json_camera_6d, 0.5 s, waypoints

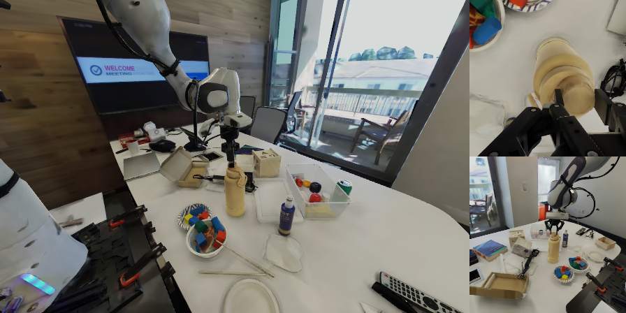R -13 25 671, 4 89 46, 2 -46 89, 39. Camera 587, -2 -89 -45
{"arm": {"position": [-0.013, 0.025, 0.671], "rotation": [-0.999, 0.032, 0.036, 0.017, -0.459, 0.889], "gripper": 0.039}}

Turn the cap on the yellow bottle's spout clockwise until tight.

{"arm": {"position": [-0.014, -0.001, 0.657], "rotation": [-0.999, 0.028, 0.035, 0.019, -0.463, 0.886], "gripper": 0.088}}
